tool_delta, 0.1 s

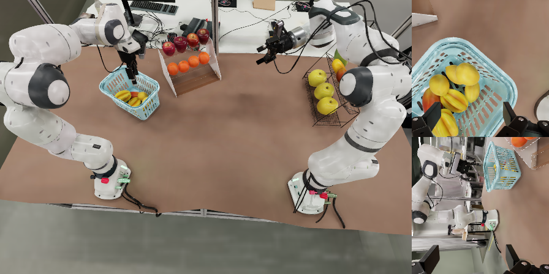R 257 705 781, -90 25 -35, 21 96 16, 89. L -372 835 755, 6 97 -25, 12 -25 -96, 87. Camera 1112, 1 90 44, 100 -1 0

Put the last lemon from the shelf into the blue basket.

R500500500500500500501 L499508477501500499499
